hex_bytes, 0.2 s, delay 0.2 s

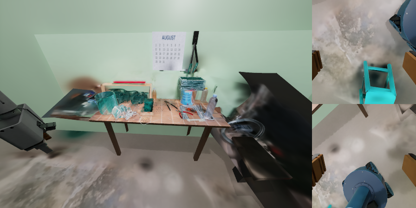R 492 181 138, 0 92 40, 78 25 -57, 68. L -430 307 219, -1 100 9, 72 7 -69, 68. Base. Camera 604, 0 51 86, 100 0 0

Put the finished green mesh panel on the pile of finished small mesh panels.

8008008008008008000008008008008008008000008767D1800
